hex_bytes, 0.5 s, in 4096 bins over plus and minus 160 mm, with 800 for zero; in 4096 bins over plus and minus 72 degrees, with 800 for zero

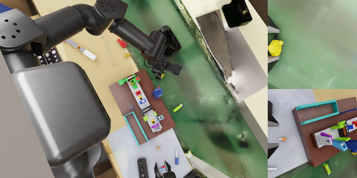R 132 821 -226, -8 81 58, 99 0 15, 33. L 168 956 265, 27 96 -13, -44 0 -90, 45. Camera 973, 0 98 18, 100 0 0

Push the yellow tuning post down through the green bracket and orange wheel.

88372E81B83C8417BBAF08407FF70E7FE8027FFC18
